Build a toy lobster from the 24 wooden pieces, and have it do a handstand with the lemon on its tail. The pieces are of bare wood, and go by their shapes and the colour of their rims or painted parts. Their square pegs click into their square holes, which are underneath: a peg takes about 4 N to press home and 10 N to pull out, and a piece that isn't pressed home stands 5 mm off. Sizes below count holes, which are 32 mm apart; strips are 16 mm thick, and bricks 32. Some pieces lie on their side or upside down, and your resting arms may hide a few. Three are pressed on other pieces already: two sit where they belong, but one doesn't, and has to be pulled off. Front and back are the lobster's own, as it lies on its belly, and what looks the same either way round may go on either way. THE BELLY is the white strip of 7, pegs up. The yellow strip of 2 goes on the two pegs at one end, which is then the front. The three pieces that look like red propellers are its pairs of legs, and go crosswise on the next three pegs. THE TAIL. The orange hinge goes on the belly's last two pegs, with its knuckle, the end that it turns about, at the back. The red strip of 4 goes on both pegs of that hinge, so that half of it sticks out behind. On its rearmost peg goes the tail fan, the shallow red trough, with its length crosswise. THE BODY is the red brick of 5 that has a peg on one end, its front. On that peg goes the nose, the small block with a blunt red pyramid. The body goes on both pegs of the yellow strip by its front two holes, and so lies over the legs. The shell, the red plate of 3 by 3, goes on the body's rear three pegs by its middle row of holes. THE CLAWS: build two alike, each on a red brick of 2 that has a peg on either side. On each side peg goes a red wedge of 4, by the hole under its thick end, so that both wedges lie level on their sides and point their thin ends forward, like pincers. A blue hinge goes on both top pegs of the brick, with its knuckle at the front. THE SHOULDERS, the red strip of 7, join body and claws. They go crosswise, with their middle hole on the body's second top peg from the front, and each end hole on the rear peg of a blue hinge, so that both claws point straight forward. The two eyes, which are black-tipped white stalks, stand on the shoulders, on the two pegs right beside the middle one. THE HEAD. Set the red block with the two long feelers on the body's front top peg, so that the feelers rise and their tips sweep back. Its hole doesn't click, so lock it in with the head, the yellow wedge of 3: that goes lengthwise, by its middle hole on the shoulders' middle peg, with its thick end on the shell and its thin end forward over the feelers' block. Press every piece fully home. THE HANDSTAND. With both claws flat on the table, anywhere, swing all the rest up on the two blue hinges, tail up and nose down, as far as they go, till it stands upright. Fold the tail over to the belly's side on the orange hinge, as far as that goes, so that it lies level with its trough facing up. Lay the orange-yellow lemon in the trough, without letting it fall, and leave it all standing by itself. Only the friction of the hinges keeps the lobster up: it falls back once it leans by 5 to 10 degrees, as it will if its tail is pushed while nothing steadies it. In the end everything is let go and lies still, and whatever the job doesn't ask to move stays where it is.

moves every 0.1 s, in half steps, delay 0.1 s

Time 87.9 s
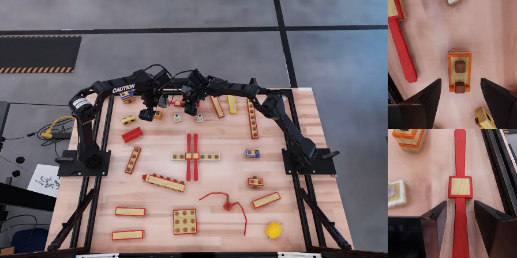C565 R487753403436577506509500600032 L454744386500600500477500403049

hold
R498498501500502500469
R498498501500502500469
R501500502500500500481
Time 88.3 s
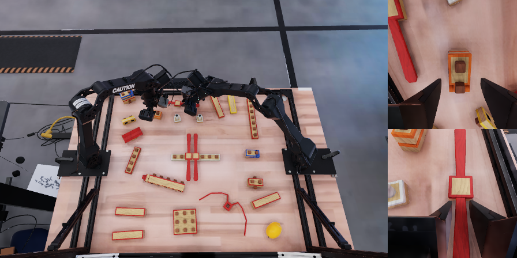C565 R487754403436577506510500600017 L454744386500600500477500403049

R500500500500500500488
R500500500500500500488
R499500498500500500488
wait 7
R501474498
R503448497500502500490
R509440474498514501490
